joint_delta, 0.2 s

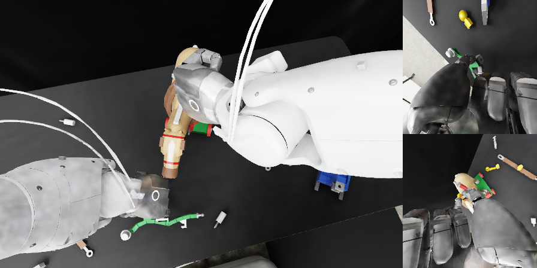R joints 141 -12 -55 106 -121 6 -20, 529 -28 295, 79 -27 -55, -34 -94 -2, 17, tips -38 -88 192, -35 -109 192, -18 -80 94, 2 -81 88, 23 -81 82. L joints 124 -8 -80 101 -112 -28 11, 330 158 66, 7 30 -95, 0 -95 -30, 16, tips -37 87 192, -38 112 193, -17 77 97, 3 78 91, 24 78 85. Camera 265 36 727, 33 -7 -94, -21 -98 0

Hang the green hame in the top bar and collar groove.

R500500500500500500500503t500499500i500501500 L508489505506495505505484t500500500l500500500
